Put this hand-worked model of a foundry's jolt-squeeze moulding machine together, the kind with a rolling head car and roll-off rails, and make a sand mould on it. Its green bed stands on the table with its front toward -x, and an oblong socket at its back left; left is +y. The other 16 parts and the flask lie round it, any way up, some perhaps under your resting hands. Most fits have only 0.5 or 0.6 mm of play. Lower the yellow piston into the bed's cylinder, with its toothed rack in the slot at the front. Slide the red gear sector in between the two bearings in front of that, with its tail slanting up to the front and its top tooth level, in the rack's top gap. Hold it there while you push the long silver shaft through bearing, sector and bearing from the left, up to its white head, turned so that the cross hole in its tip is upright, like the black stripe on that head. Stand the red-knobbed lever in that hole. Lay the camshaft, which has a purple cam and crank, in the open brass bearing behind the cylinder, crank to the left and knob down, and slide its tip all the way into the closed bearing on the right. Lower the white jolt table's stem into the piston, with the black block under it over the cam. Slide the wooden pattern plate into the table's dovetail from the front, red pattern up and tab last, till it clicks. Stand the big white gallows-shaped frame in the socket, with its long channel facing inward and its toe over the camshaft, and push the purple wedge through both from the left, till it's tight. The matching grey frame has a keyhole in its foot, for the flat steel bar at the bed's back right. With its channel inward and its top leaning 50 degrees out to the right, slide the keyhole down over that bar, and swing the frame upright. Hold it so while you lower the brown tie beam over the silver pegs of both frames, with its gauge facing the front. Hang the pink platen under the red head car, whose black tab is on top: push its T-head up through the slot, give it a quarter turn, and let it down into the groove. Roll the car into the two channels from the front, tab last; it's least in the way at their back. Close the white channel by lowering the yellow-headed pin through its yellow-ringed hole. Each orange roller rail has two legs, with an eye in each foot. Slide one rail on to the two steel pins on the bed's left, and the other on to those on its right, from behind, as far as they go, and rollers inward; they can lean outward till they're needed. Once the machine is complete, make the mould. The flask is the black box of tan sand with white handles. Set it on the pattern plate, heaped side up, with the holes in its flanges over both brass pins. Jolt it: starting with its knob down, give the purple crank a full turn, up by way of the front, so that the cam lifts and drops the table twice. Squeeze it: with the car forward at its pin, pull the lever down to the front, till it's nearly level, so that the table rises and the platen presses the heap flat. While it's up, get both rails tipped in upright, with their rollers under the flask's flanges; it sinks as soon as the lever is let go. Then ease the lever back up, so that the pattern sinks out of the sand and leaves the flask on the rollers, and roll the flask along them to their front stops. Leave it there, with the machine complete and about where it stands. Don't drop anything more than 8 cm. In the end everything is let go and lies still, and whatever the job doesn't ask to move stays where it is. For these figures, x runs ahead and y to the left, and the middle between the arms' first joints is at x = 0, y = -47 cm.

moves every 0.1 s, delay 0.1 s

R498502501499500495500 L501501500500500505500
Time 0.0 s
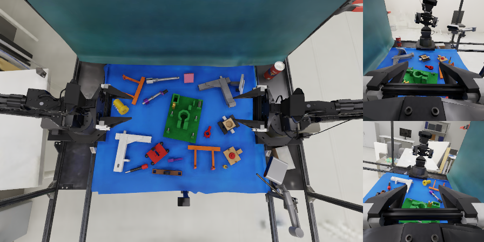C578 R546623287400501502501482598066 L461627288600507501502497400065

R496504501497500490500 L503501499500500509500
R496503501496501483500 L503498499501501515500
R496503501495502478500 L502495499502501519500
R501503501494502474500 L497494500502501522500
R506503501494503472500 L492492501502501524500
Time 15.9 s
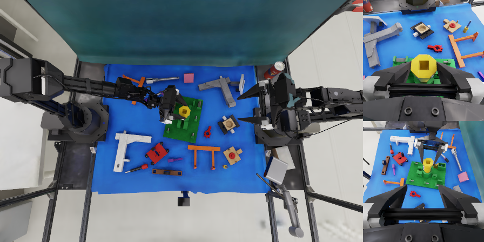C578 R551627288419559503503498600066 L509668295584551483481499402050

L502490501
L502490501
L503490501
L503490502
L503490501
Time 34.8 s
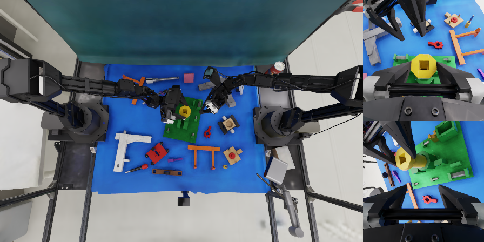C578 R527667300442576472539556573066 L510667295579559485481500402050

L498505500
L498505500
L498505499
L498505500
L498505499
L498505500
L499504499
L498505500
L498505500
L499504499
L499504500
L498501499
L498498499
L499494499
L501488500
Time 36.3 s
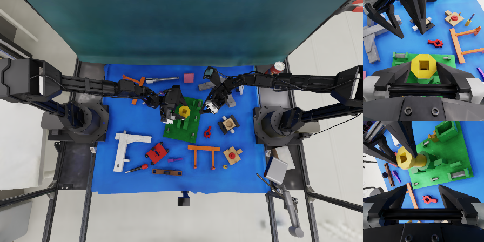C578 R527667300442576472539556573066 L509668295578561484482499402050

L501490499
L501490499
L502490500
L502489500501501497490
L502490500
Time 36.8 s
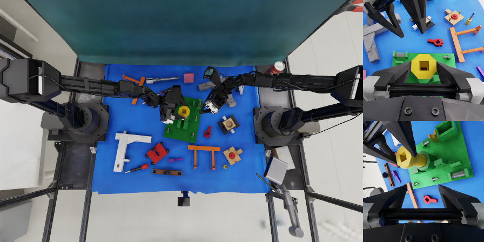C578 R527667300442576472539556573066 L509668295577562484481499402050

L503489499
L502490500
L502492501
L502494501
L502496501
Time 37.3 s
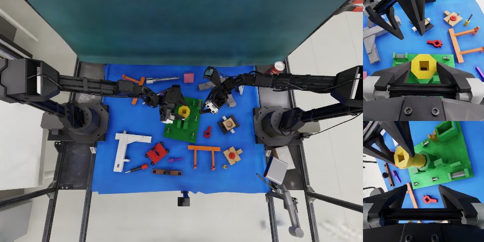C578 R527667300442576472539556573066 L509666295578561484481499402050

L501497500
L502497501
hold
hold
hold
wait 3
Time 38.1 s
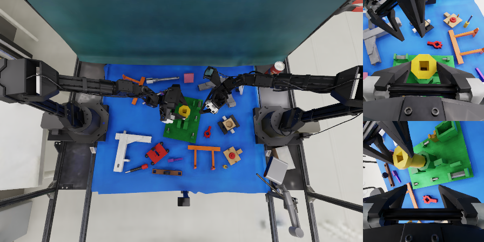C578 R527667300442576472539556573066 L509665295578560484481499402050

hold
L500501500500500502490
L501502501500500503490
L501502499500500504490
L501504499501500505490
L501505499501501504490
L500505498
